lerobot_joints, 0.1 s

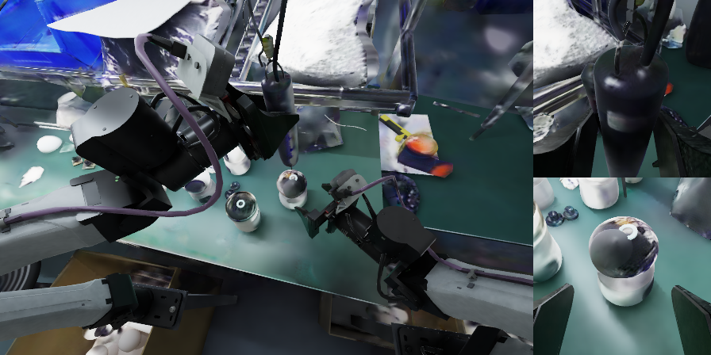R joints 46 89 20 62 0 0, 273 -58 239, 68 72 -14, 72 -69 -1, 87. L joints -47 77 56 28 0 0, 311 9 475, 68 -72 13, -73 -68 1, 46. Camera 60 -24 695, 49 16 -86, 13 -99 -11
{"right_j1.pos": 46.3, "right_j2.pos": 89.4, "right_j3.pos": 19.5, "right_j4.pos": 62.0, "right_j5.pos": -0.1, "right_j6.pos": 0.2, "right_grip.pos": 100, "left_j1.pos": -47.0, "left_j2.pos": 76.8, "left_j3.pos": 55.8, "left_j4.pos": 28.3, "left_j5.pos": -0.2, "left_j6.pos": -0.3, "left_grip.pos": 53}

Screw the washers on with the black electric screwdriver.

{"right_j1.pos": 46.0, "right_j2.pos": 99.9, "right_j3.pos": 20.3, "right_j4.pos": 72.3, "right_j5.pos": -0.1, "right_j6.pos": 0.2, "right_grip.pos": 100, "left_j1.pos": -47.1, "left_j2.pos": 76.7, "left_j3.pos": 56.0, "left_j4.pos": 27.4, "left_j5.pos": -0.8, "left_j6.pos": -0.3, "left_grip.pos": 2}
